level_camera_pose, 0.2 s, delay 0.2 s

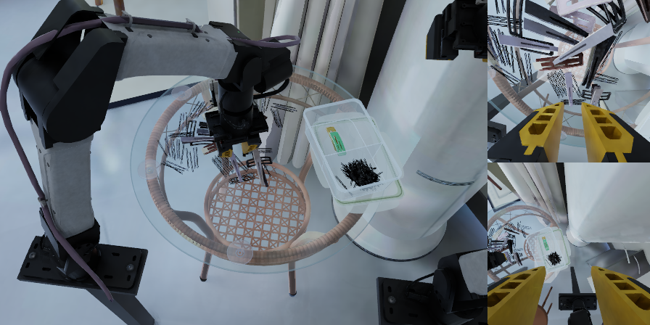R 312 386 439, 7 89 45, 99 -3 -11, 60. L -13 636 448, -1 100 0, 96 1 26, 23. Camera 695, 0 84 55, 100 0 0
R578597360507589545599497489060 L497659362499600500596501526023

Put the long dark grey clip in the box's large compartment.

L496660362498600499596502526023
